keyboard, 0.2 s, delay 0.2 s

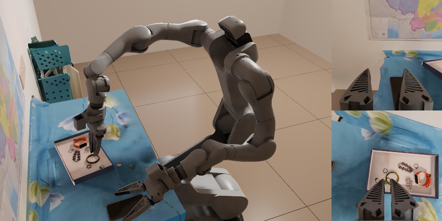R -327 992 1116, -14 98 -10, -60 0 80, 22. L -164 964 785, -87 38 -31, -33 0 94, 119. Base. Camera 1060, 0 56 83, 100 0 0

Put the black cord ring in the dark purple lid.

R> a9 f2 s8 k1 q1 j2 x4
